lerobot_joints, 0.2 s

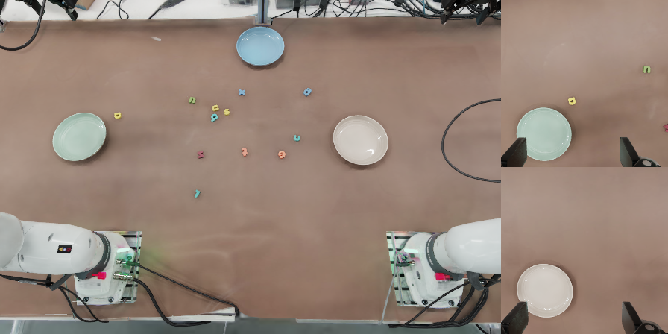R joints 2 -2 0 -97 2 95 2, 553 -500 421, -3 3 -100, 0 -100 -3, 85. L joints -4 0 5 -92 -1 94 11, 565 530 449, 4 -1 -100, -17 -99 0, 85. Camera -53 29 1036, 33 2 -94, 0 -100 -2
{"right_j1.pos": 2.0, "right_j2.pos": -1.8, "right_j3.pos": -0.3, "right_j4.pos": -97.4, "right_j5.pos": 1.7, "right_j6.pos": 95.4, "right_j7.pos": 2.0, "right_grip.pos": 100, "left_j1.pos": -3.8, "left_j2.pos": 0.4, "left_j3.pos": 5.1, "left_j4.pos": -92.4, "left_j5.pos": -0.7, "left_j6.pos": 93.8, "left_j7.pos": 11.2, "left_grip.pos": 100}

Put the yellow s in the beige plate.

{"right_j1.pos": 2.3, "right_j2.pos": -1.9, "right_j3.pos": 0.1, "right_j4.pos": -98.1, "right_j5.pos": 1.7, "right_j6.pos": 96.1, "right_j7.pos": 2.3, "right_grip.pos": 62, "left_j1.pos": -3.8, "left_j2.pos": 0.4, "left_j3.pos": 5.1, "left_j4.pos": -92.4, "left_j5.pos": -0.7, "left_j6.pos": 93.8, "left_j7.pos": 11.2, "left_grip.pos": 100}
